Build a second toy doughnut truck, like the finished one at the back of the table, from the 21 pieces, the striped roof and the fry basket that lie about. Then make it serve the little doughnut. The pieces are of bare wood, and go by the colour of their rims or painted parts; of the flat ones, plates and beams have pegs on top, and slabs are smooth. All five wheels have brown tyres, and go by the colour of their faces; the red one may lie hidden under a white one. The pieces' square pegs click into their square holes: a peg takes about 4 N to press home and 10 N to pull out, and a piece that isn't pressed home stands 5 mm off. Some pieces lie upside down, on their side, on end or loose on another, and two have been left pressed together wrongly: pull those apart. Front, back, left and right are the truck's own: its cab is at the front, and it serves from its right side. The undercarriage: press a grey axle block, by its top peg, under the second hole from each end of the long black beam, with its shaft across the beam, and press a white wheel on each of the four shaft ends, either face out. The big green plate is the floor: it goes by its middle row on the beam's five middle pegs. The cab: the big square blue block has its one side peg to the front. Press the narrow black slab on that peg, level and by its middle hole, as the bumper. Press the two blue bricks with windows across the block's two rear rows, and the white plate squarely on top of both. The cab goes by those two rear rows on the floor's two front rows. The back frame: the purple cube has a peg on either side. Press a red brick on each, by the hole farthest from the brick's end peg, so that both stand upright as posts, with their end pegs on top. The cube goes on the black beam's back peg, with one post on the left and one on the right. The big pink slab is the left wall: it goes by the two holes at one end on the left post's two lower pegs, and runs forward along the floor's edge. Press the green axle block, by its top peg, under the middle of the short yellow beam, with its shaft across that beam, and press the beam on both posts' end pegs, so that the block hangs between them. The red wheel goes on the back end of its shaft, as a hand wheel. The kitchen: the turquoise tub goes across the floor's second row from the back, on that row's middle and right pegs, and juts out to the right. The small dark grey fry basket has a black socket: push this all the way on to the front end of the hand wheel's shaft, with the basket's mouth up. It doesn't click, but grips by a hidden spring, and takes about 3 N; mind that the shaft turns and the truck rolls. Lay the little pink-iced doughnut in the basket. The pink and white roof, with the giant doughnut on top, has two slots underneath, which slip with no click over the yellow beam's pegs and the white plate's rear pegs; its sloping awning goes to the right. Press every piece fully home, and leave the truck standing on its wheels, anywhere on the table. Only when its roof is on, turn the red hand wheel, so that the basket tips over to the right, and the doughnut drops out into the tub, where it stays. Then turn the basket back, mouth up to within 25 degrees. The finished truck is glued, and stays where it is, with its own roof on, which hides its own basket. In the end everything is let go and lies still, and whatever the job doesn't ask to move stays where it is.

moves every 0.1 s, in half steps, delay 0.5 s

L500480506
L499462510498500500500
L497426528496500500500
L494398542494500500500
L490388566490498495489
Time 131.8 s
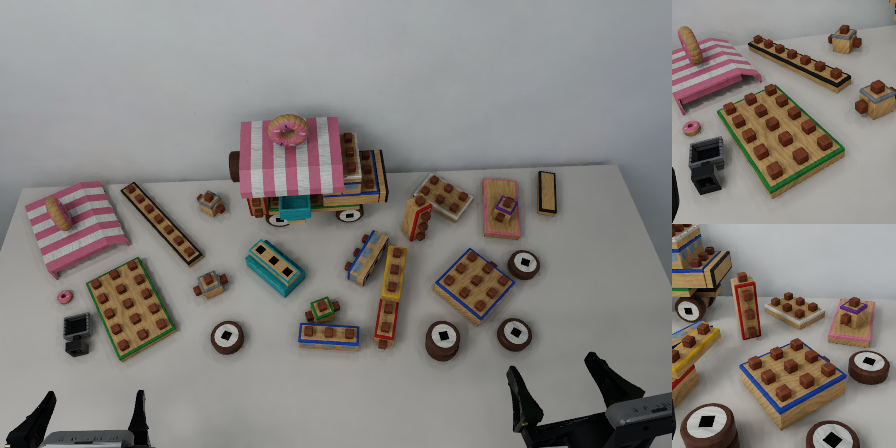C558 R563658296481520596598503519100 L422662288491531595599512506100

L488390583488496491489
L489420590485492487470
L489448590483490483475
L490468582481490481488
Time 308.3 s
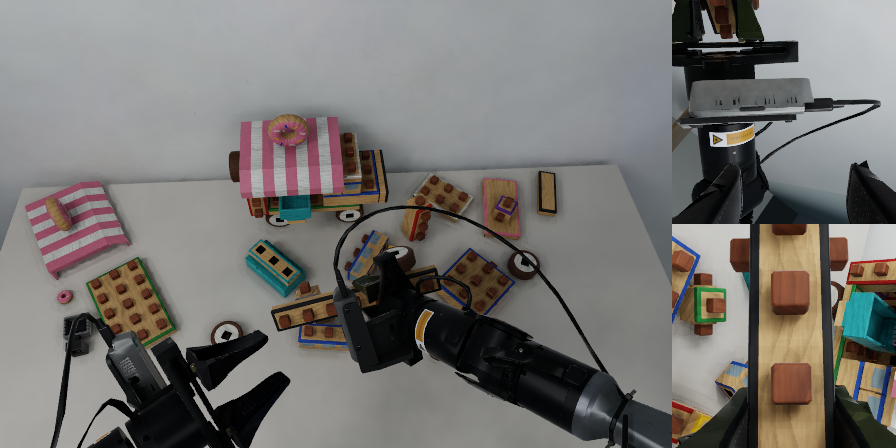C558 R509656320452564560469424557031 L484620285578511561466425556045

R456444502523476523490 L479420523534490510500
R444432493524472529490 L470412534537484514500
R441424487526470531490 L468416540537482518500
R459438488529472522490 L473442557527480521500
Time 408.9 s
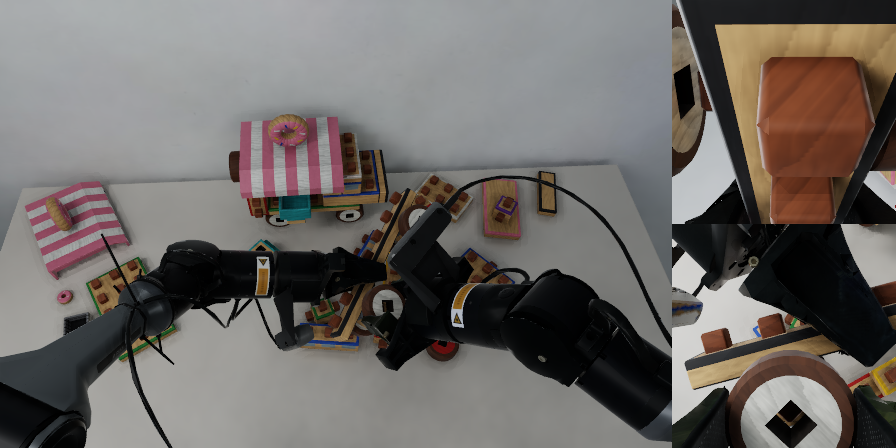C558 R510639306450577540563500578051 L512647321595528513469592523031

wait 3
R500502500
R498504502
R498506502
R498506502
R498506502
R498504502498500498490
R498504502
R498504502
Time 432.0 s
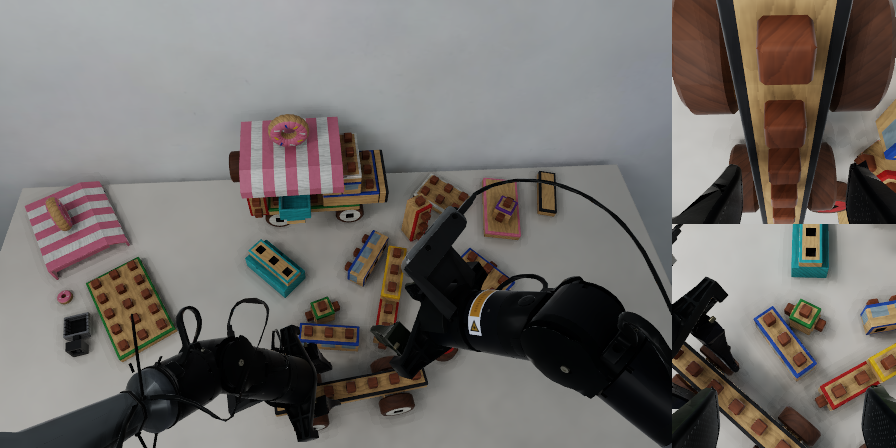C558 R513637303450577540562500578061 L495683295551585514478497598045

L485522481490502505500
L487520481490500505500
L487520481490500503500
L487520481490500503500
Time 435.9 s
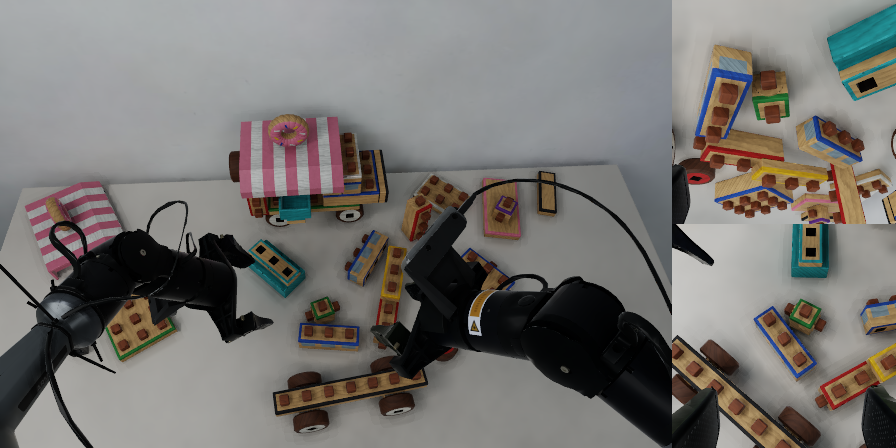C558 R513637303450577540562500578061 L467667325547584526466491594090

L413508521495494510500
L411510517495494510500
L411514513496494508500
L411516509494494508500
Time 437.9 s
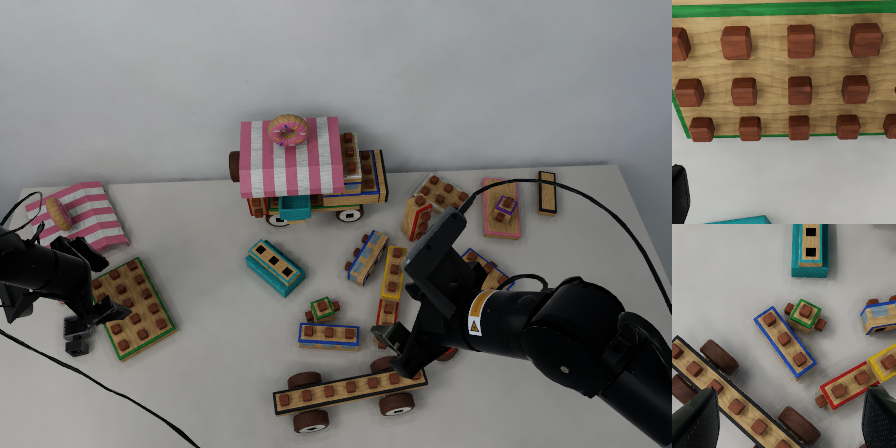C558 R513637303450577540562500578061 L412681331532593521445500583090

L498524502
L498520502
L498514504
L500512504
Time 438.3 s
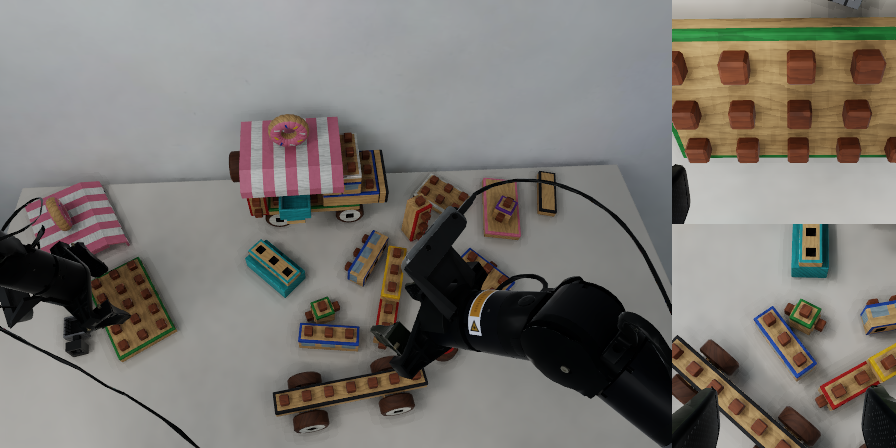C558 R513637303450577540562500578061 L410684330531593520444501583090

L500510502
L500510502
L500510504
L500510502
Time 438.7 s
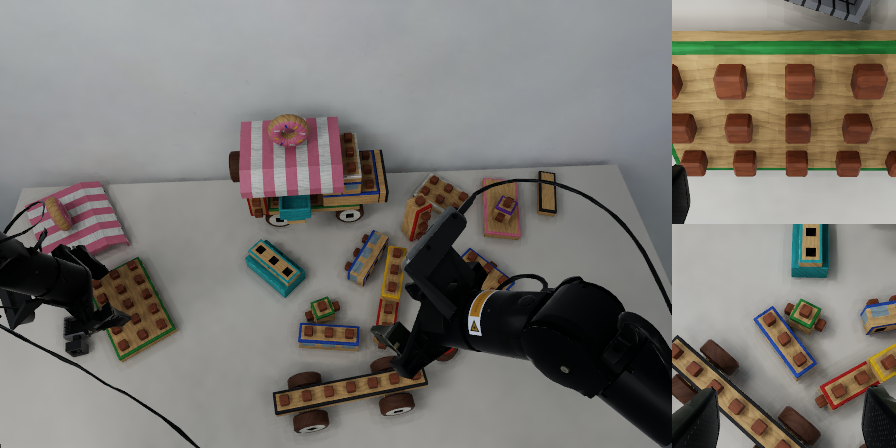C558 R513637303450577540562500578061 L410686330531593520444501583090

L500510502
L500510502
L500510502
L500510502
L500510502
L500506502
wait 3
R510488507502504502500 L504506502
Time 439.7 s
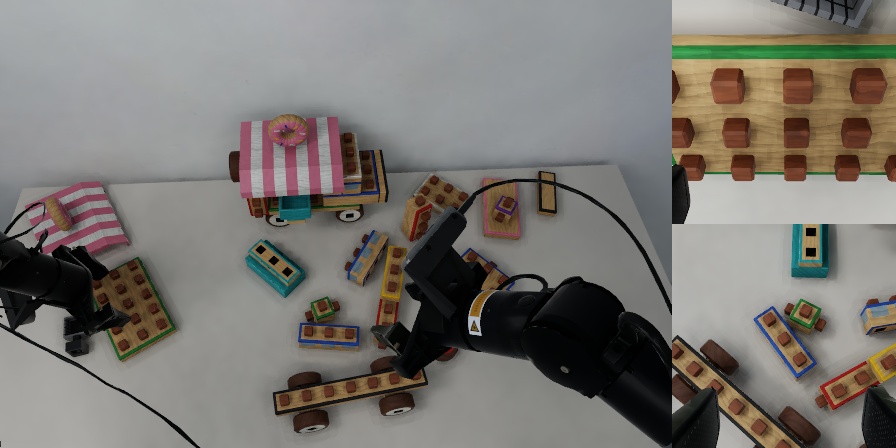C558 R513637303450577540562500578061 L410687330531593520444501583090

R519476515504508502500 L504510504
R539458524506516504500 L506518506502498500500
R550446531508520506500 L510524507
R551450527508520506500 L510522507
R553448525508520506500 L510524507
R559446523510522505500 L510524509
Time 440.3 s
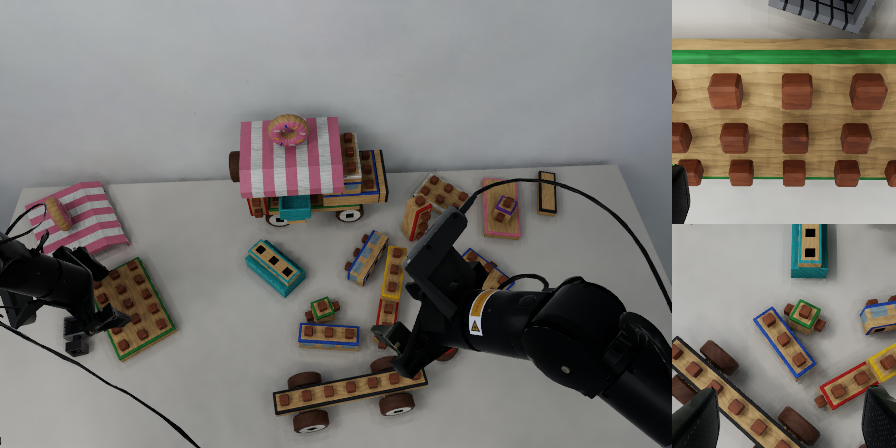C558 R514636304450576541563500577061 L410688331530593520443501582090

R547458517506518502500 L510520507
R543460512506516502500 L510518505
R545464512506516502500 L508518504
R544468510506516502500 L508516502
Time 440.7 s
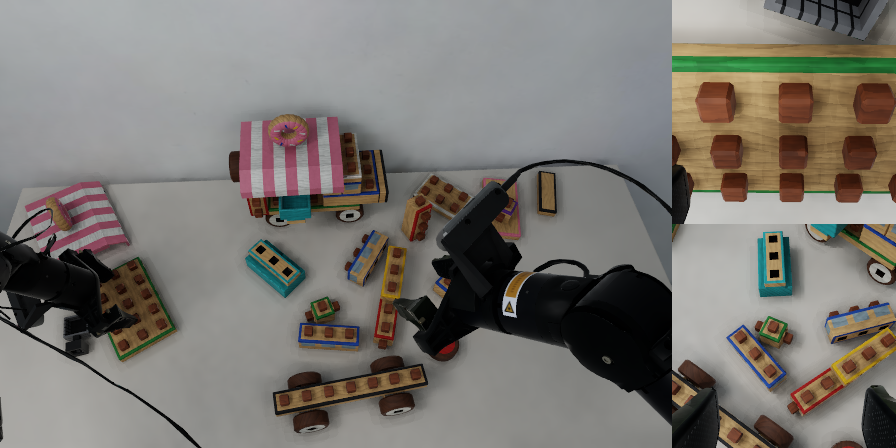C558 R521627309452572549571499571061 L411691331530593521443500582090

R536472508506514502500 L506512502
R522484505502508502500 L504506502
R514494505 L504504502
R510500505 L504502500
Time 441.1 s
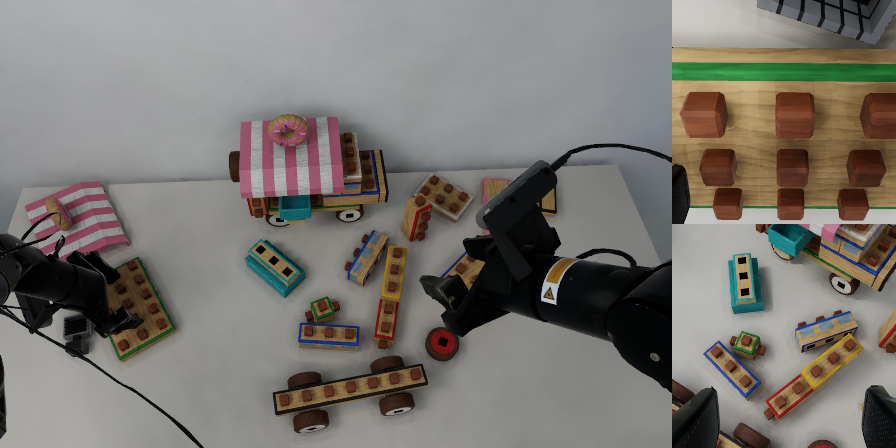C558 R529619311455568557577498564061 L412695332530593521443500582090

R506500502
L502502500500502500460
L502502500500502500460
L504502498500500500460
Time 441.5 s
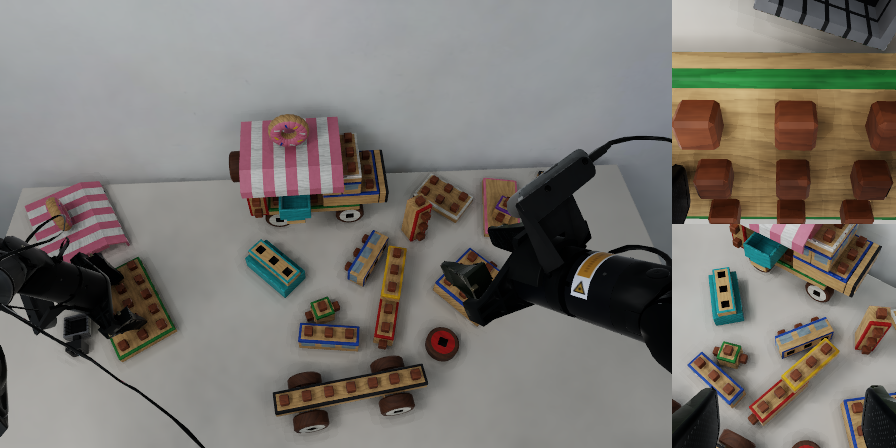C558 R532617312457567560580497560061 L412696333530593521442500582090

L504502498500500500460
L504502498500500500460
L504504498
L502504498
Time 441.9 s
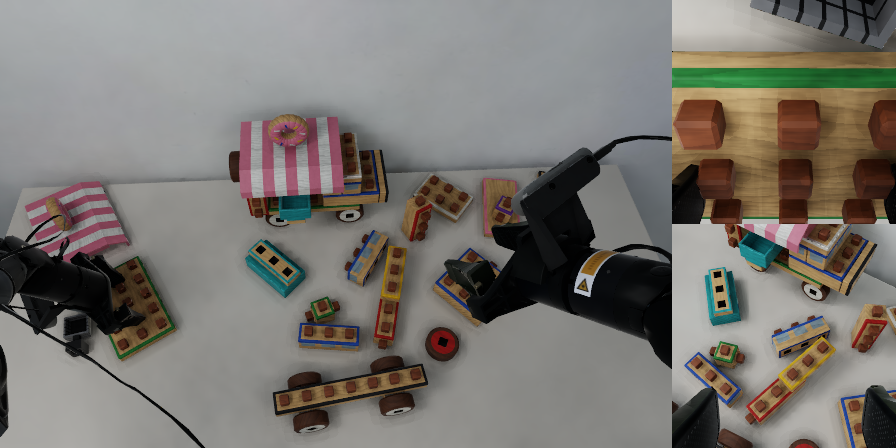C558 R532617312457567560580498560061 L412696333530593521443500582077

L504502498
L504502498
L504492498
L504482498
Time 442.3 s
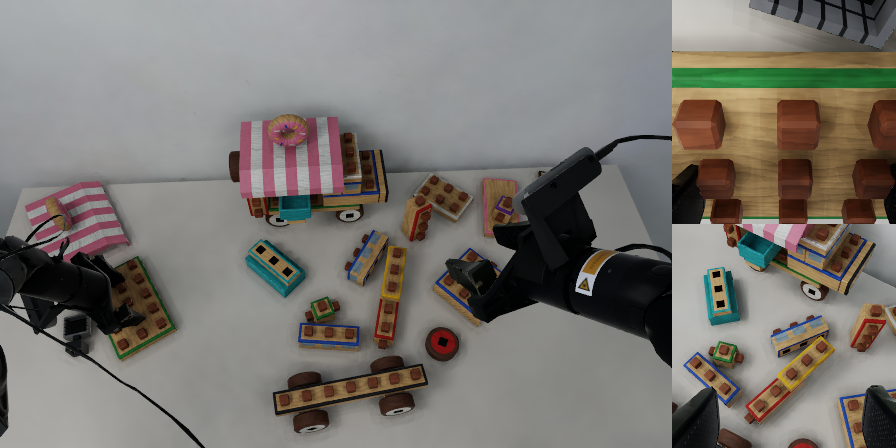C558 R533616312457567560580498560061 L412696333530593521443500582077

L510464501500510502490
L516444503504518506490
L526444505507532510490
L532450510511540513490
L536462510511546515490
L536466510511550515490
L534466510511550515490
L534464510513550515490
L534464508513550515490
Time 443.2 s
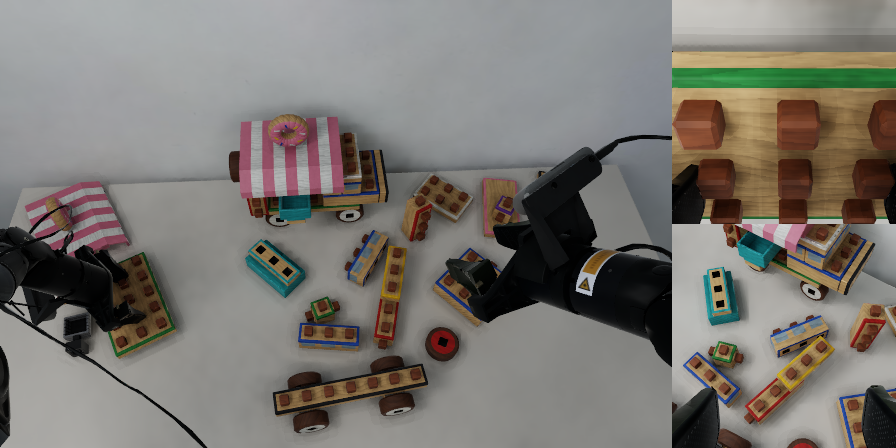C558 R533616312457567560580498560061 L416691333529594519456496590077

L534464508513550515490
L534464508513552513490
L534464508513552513490
L534464508513550513490
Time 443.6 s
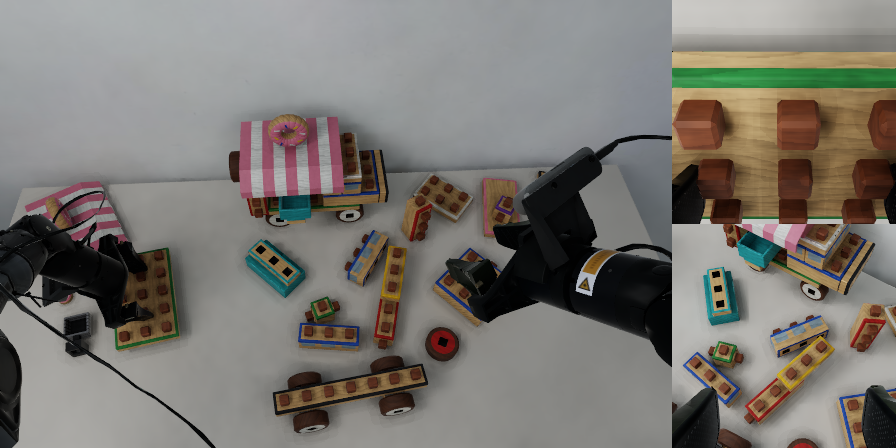C558 R533616312457567560580498560061 L421689334528595515478491597077

L534464506513550515490
L532464506513550515490
L532462506515550515490
L532462506515550513490
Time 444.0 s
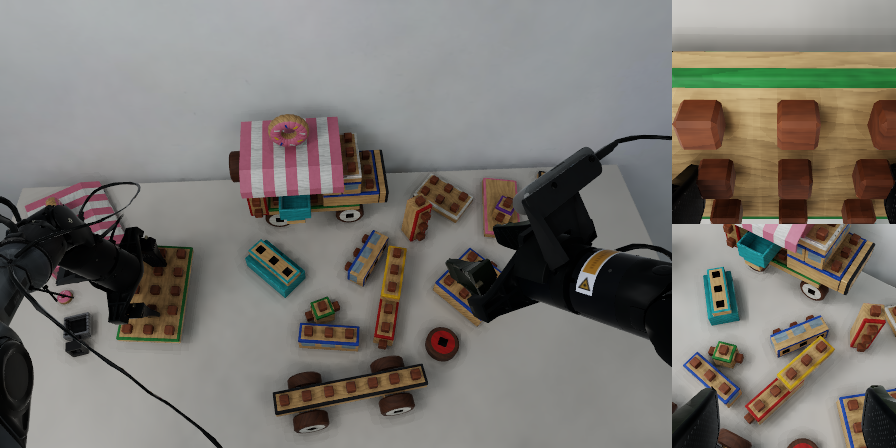C558 R533616312457567560580498560061 L427687334527596513506485599077

L534462504515550513490
L534462504513550513490
L532460504513550513490
L532460504513550513490
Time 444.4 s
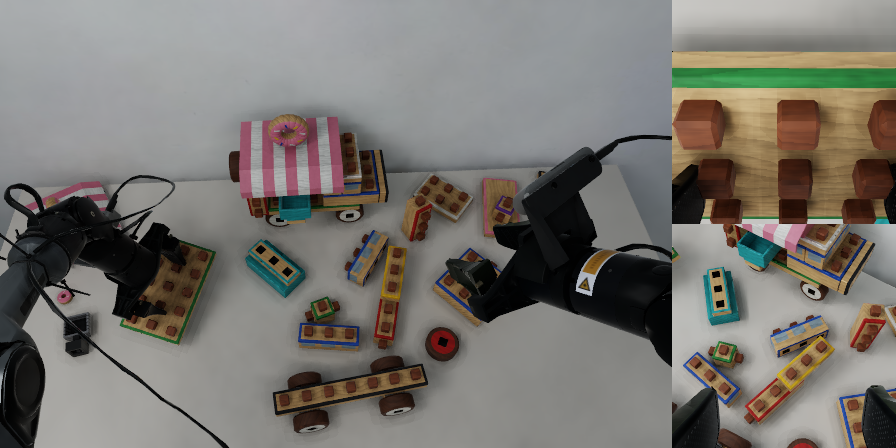C558 R533616312457567560580498560061 L433685334524597511536481591077

L532460504515550515490
L532460502515550515490
L532460502515550513490
L532460502515550513490
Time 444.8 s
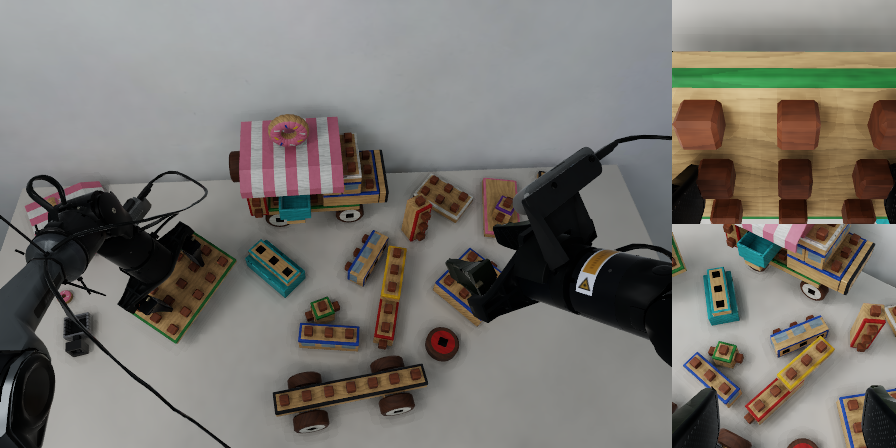C558 R533616312457567560580498560061 L439682334522597510560479577077

L532460502515550513490
L532458502515550513490
L532458502515550513490
L532456500515550513490
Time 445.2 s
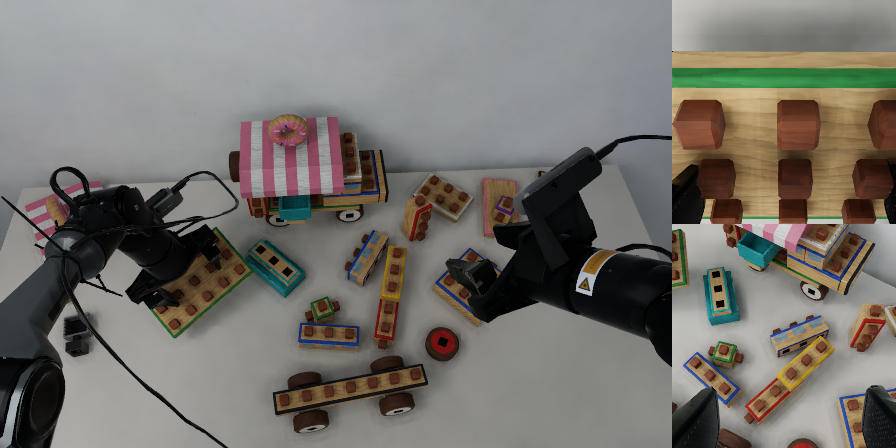C558 R533616312457567560580498560061 L444680334519598509577480560077

L532456500515550513490
L532456500515550513490
L530456500515548513490
L530456498515548513490
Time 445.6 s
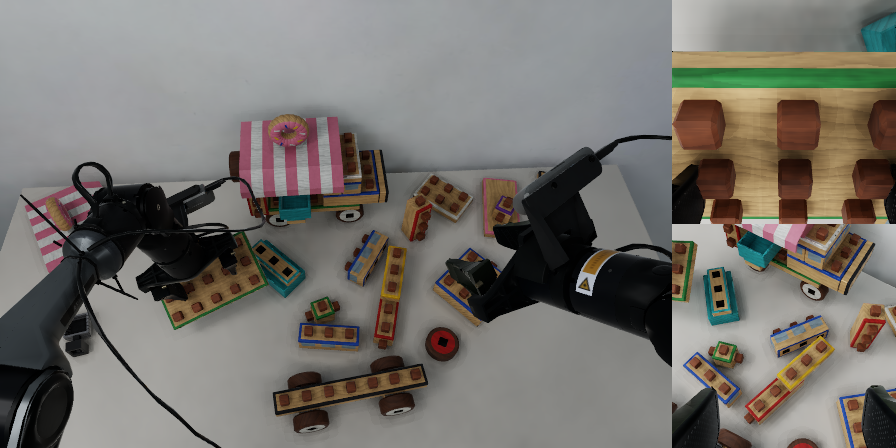C558 R533616312457567560580498560061 L450677333516598510593482532077

L530456498515548513490
L532456498515548513490
L532458498515550513490
L530460496515550513490
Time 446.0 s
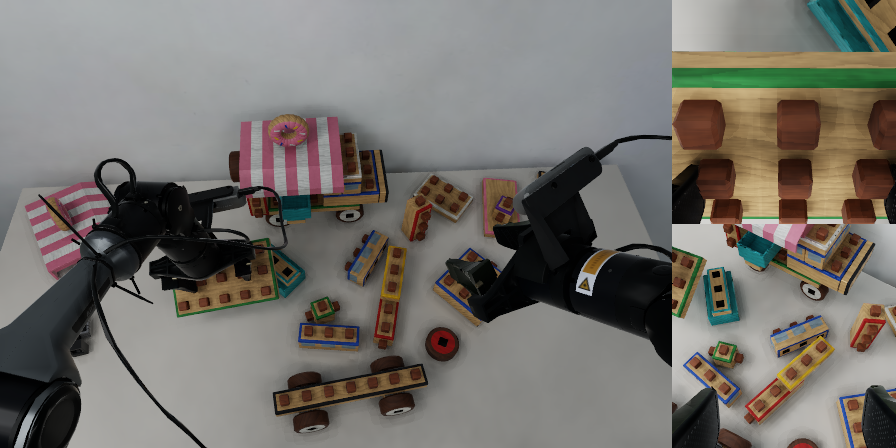C558 R533616312457567560580498560061 L455674332513599511599487505077

L530462494513550513490
L528464492513548513490
L528468492513548513490
L528472492513548513490
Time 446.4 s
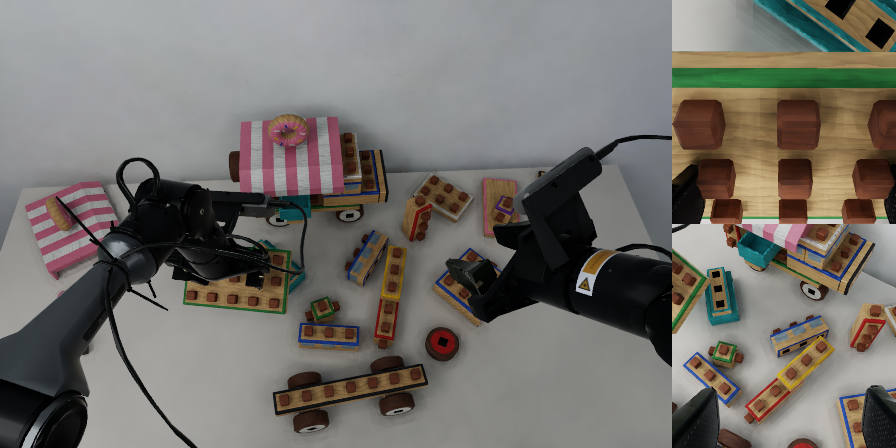C558 R533616312457567560580498560061 L460672331510599512598492482077

L529474490511548515490
L527478487511548515490
L527480487509548515490
L527482487509548515490
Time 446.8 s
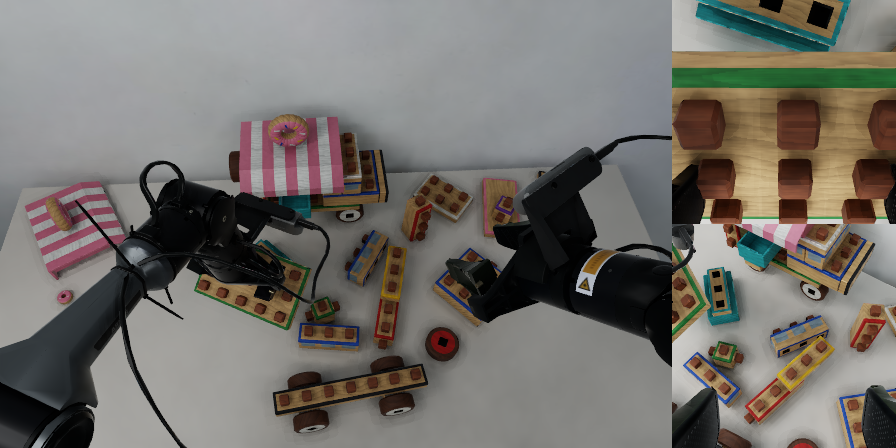C558 R533616312457567560580498560061 L466670329508599513590499456077

L525484485509548515490
L517484491507534510490
L512486493506530508490
L511488491506528508490
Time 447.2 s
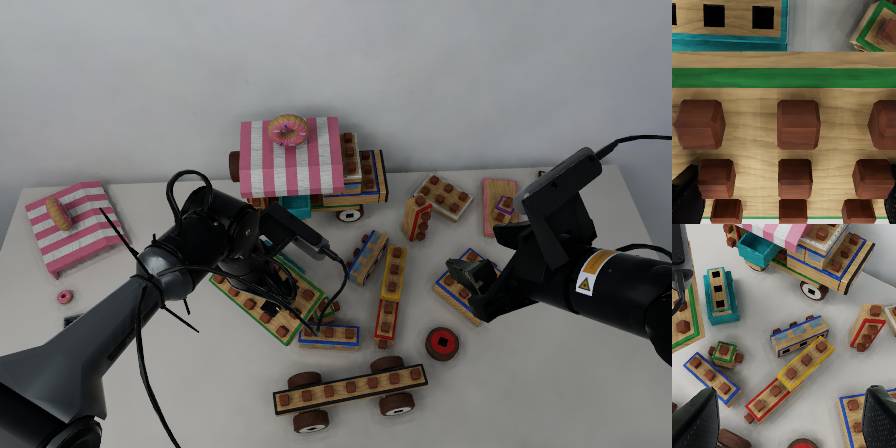C558 R533616312457567560580498560061 L471670326505599514574506433077

L511488491505528510490
L506488492506520508490
L506488494506518506490
L506490492504520506490
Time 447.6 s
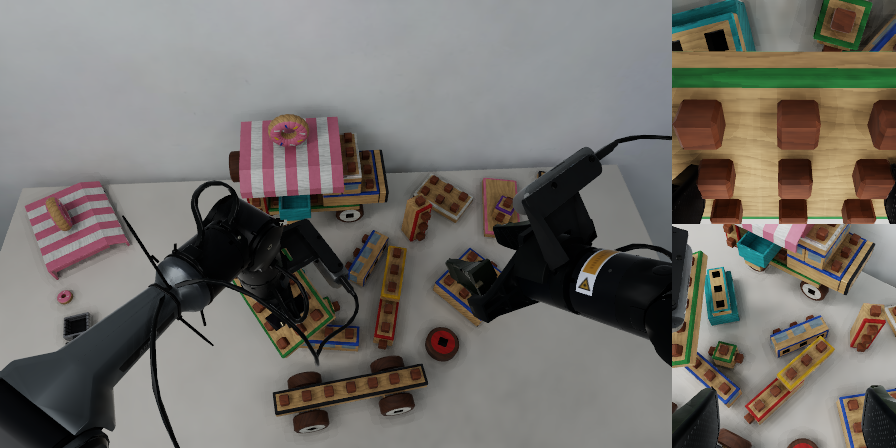C558 R533616312457567560580498560061 L474670324503599515558511419077

L509490490504524508490
L511490491506524508490
L504490494506516506490
L500490498504508504490
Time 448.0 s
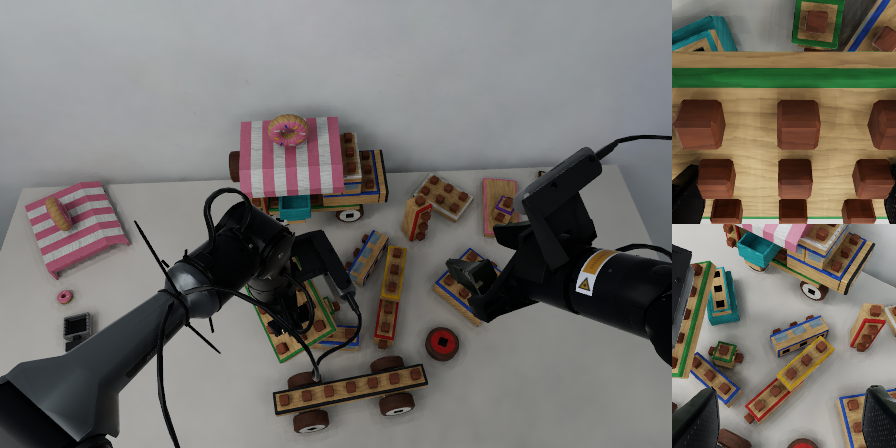C558 R533616312457567560580498560061 L477670323501599516546514413077

L498488502
L498486504
L498486504
L498486504
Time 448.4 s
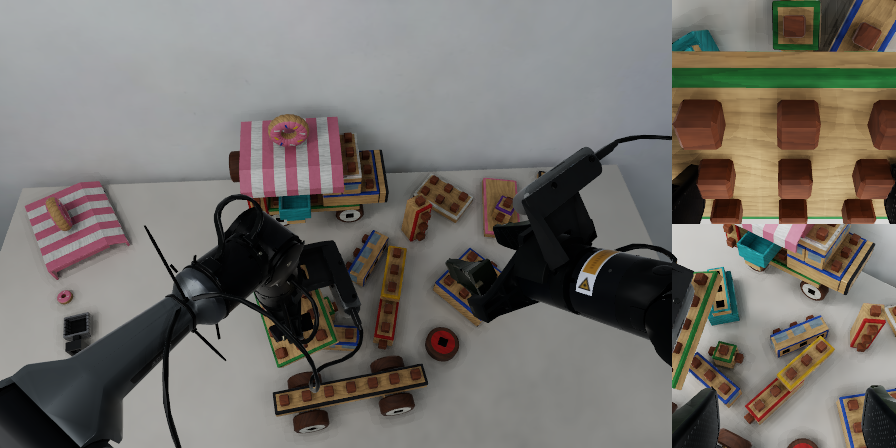C558 R533616312457567560580498560061 L479670321500599517535516408077

L498486504
L498486504
L498488504
L500488502
L502488502
L502490502
L502490502
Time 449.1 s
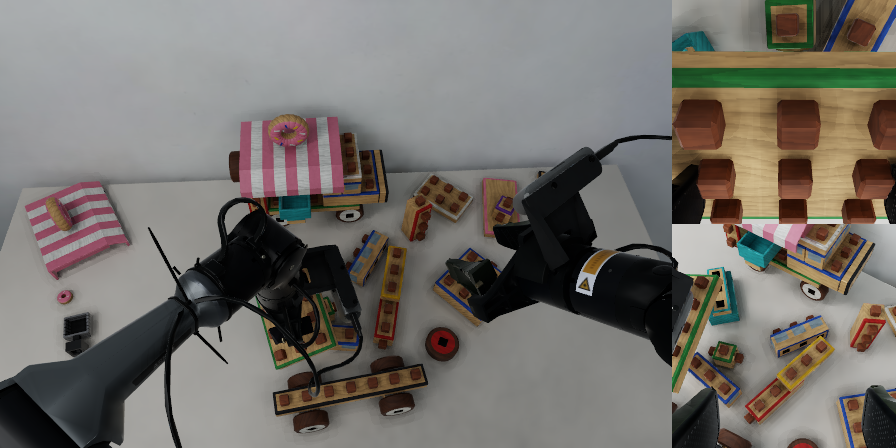C558 R533616312457567560580498560061 L478671321499599517534516407077

L502490502
L502490502
L502490502
L500490502
L500494500
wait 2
L508500492502516504490
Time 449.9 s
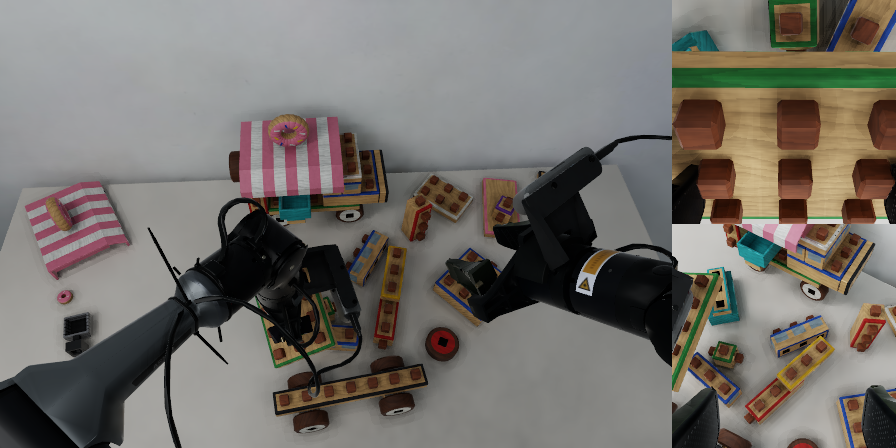C558 R533616312457567560580498560061 L478670321499598518534517407077

L517504487501532510490
L523506481501544514490
L523508477501546516490
L523510477501546516490
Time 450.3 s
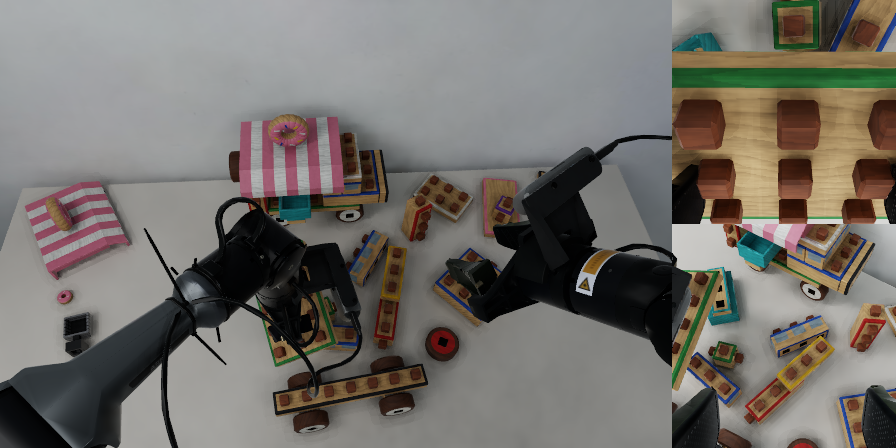C558 R533616312457567560580498560061 L478669321499598519533518407077

L521514477501546516490
L519516475501546516490
L519518475499546518490
L517516473499548518490
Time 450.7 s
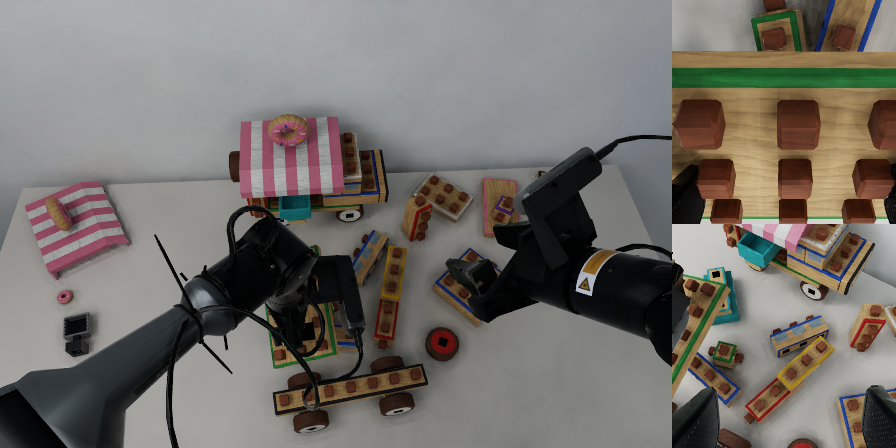C558 R533616312457567560580498560061 L483669319498598521510521403077

L519516475501548518490
L519518475501548518490
L517518475501546520490
L517518475501546520490
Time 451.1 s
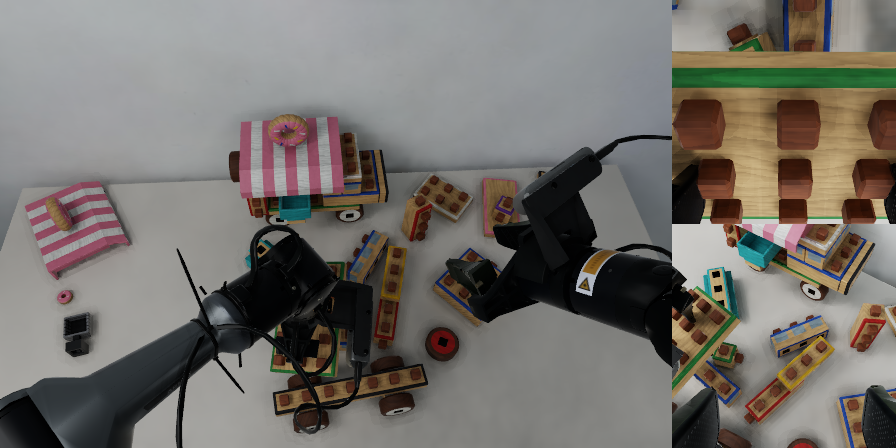C558 R533616312457567560580498560061 L486669316496597523486522403077

L517518475501546520490
L517520473499546520490
L517520473499546520490
L515522473501548520490
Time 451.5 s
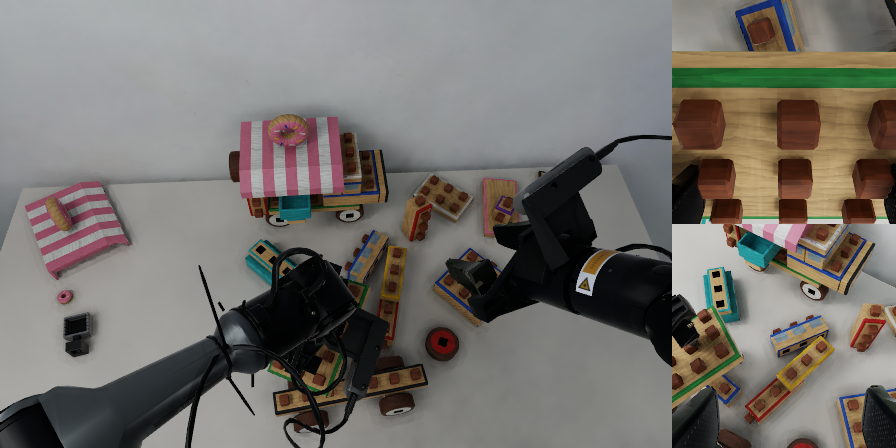C558 R533616312457567560580498560061 L491669311495596526456521413077

L515522475501548522490
L515522475501548522490
L517520475501546520490
L517522475501546520490
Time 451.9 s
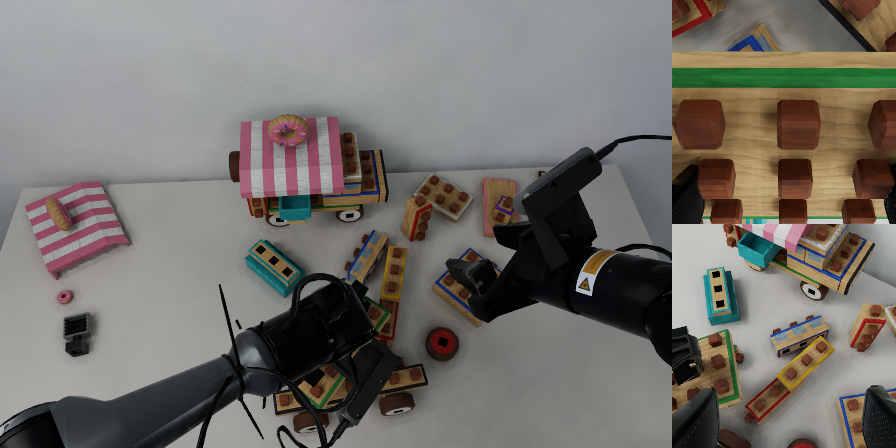C558 R533616312457567560580498560061 L495669308495596529436519425077

L515522473501546522490
L515522473501546522490
L515522475503544522490
L509522482501530516490
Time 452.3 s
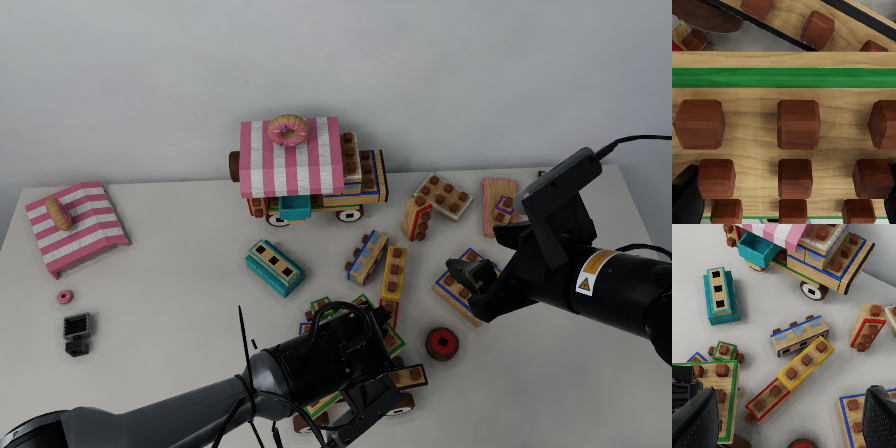C558 R533616312457567560580498560061 L498670304494594532417513445077

L503528490499520512490
L498532496499512510490
L498536496500510508490
L500538496500508508490
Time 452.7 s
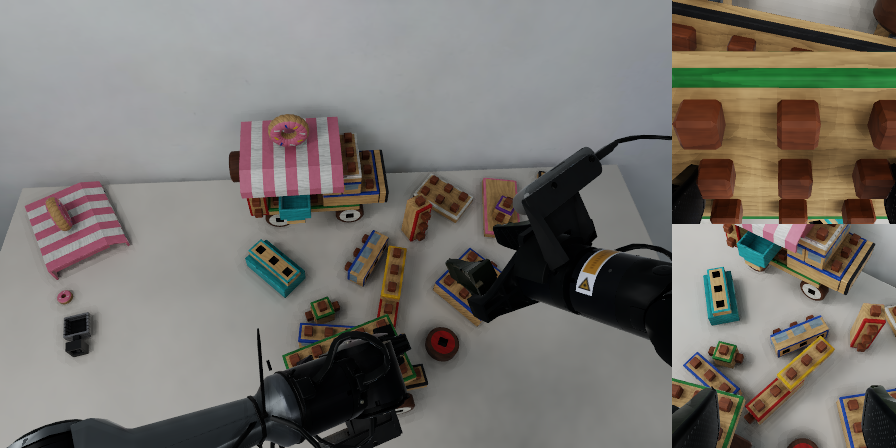C558 R533616312457567560580498560061 L502670299494593535406506468077

L500538496498506506490
L498538498498504506490
L496530498
L496524498
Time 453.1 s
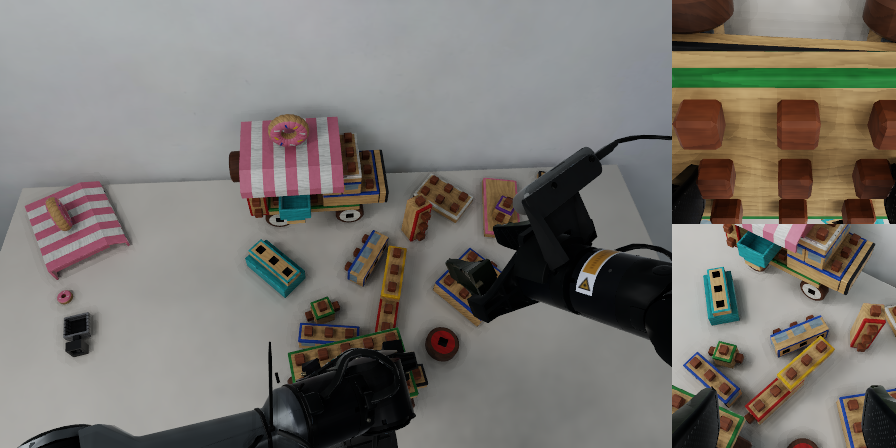C558 R533616312457567560580498560061 L502672298493593537403502476077

L496522498
L496520500
L496520500
L496520498
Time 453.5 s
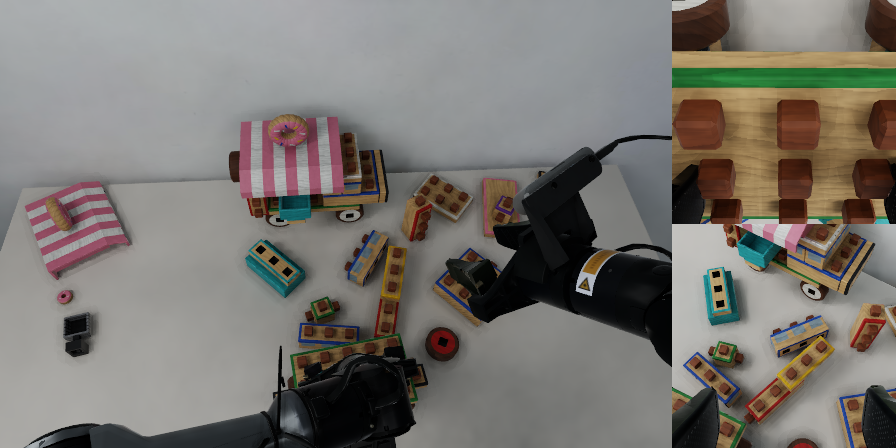C558 R533616312457567560580498560061 L503675298493593537402502478077

L496520498
L496520500
L496520500
L496520498
L496520498
L496520498
L496520500
L496520500
L496516500
L496512500
L496512500
L498510500
L498506500
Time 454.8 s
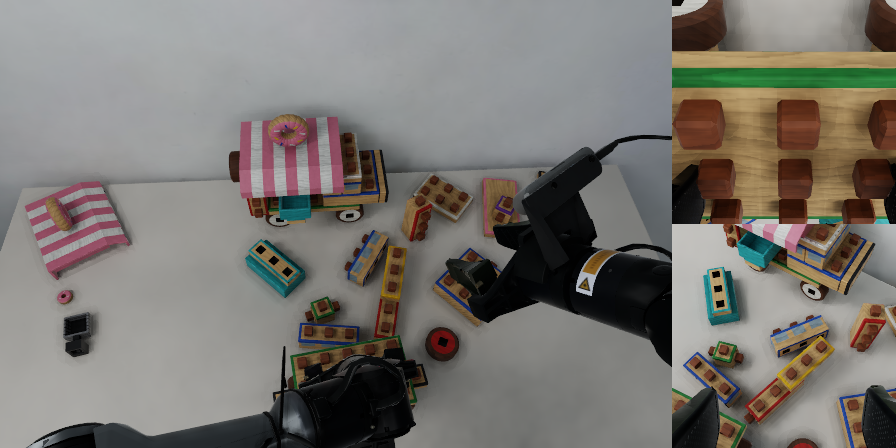C558 R533616312457567560580498560061 L503676298493593536402501479077

hold
hold
hold
L500506498
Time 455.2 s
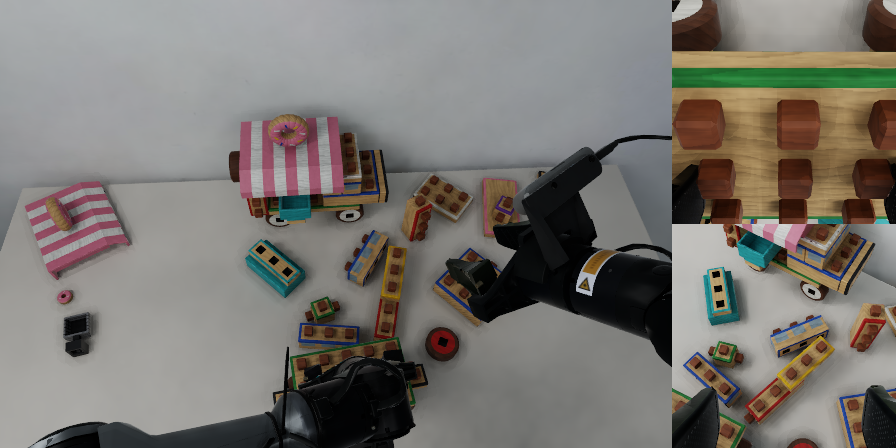C558 R533616312457567560580498560061 L502677298492593536402500479077

L502508498
L502508496
L504508496
L502504496
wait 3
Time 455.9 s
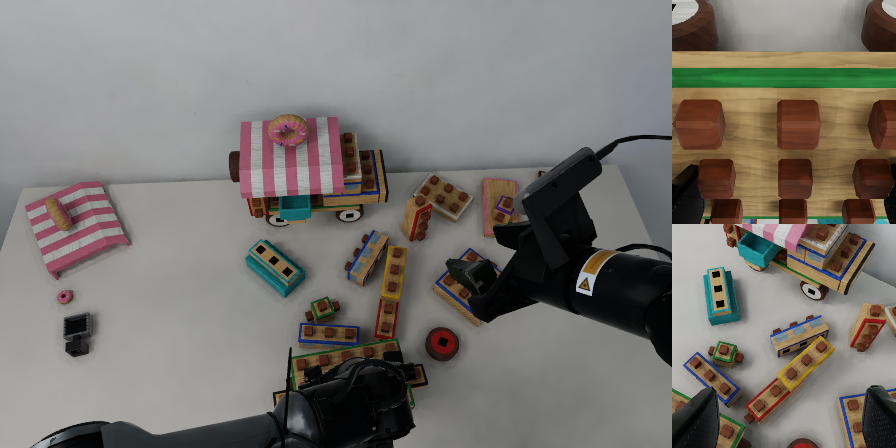C558 R533616312457567560580498560061 L502678297492593536402499479077

hold
L502500498
hold
hold
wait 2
